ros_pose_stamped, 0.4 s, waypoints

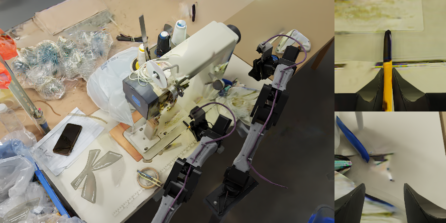R 312 -669 140, 86 0 -51, -1 -100 -1, 44. L 315 -297 19, 91 -1 -42, 1 -100 6, 9. Camera -175 246 1255, 42 -35 -84, -63 -77 0
right_pose: {position: {x: 0.3121, y: -0.6689, z: 0.1404}, orientation: {x: -0.868, y: 0.008, z: -0.496, w: 0.003}}
right_gripper: {position: 0.0444}
left_pose: {position: {x: 0.3152, y: -0.2969, z: 0.0192}, orientation: {x: 0.843, y: 0.022, z: 0.537, w: 0.021}}
left_gripper: {position: 0.0090}

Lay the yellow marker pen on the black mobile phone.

right_pose: {position: {x: 0.3121, y: -0.6689, z: 0.1405}, orientation: {x: -0.868, y: 0.007, z: -0.497, w: 0.003}}
right_gripper: {position: 0.0446}
left_pose: {position: {x: 0.3153, y: -0.2993, z: 0.0402}, orientation: {x: 0.844, y: 0.022, z: 0.535, w: 0.029}}
left_gripper: {position: 0.0000}
